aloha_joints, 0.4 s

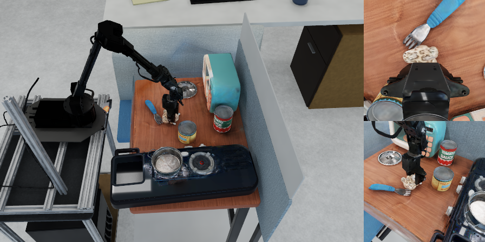R joints 8 26 24 2 38 -158, 314 44 27, 0 0 -100, 27 96 0, 33. Camera 323 -728 949, 2 63 -78, 100 -2 1
[0.142, 0.461, 0.422, 0.043, 0.660, -2.763, 0.64]

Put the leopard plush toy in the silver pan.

[0.141, 0.401, 0.417, 0.034, 0.710, -2.760, 0.00]
